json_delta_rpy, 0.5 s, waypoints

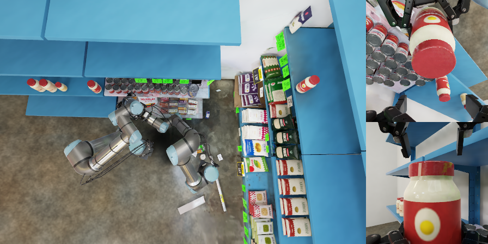R 264 444 216, 22 97 0, 97 -22 0, 70. L 276 481 333, 26 59 -76, -92 39 0, 87. Camera -18 -3 1656, 21 2 -98, 33 -94 5

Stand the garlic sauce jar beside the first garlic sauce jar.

{"right": {"position": {"x": 7.5, "y": 26.2, "z": 11.4}, "rotation": {"roll": -0.2, "pitch": 0.1, "yaw": 0.0}, "grip": 0.34}, "left": {"position": {"x": -0.5, "y": -0.3, "z": -0.2}, "rotation": {"roll": 0.1, "pitch": 0.1, "yaw": -0.1}, "grip": 1.00}}
